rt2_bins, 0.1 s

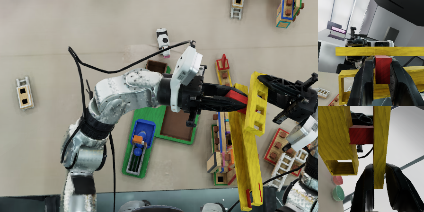R 288 -168 385, 33 90 28, 26 -37 89, 16. L 255 -128 396, -21 -96 20, -89 27 36, 15. Camera 78 5 928, 31 -1 -95, -2 -100 0

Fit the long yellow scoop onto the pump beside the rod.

0 128 128 128 128 128 128 154 129 128 128 128 128 129 255
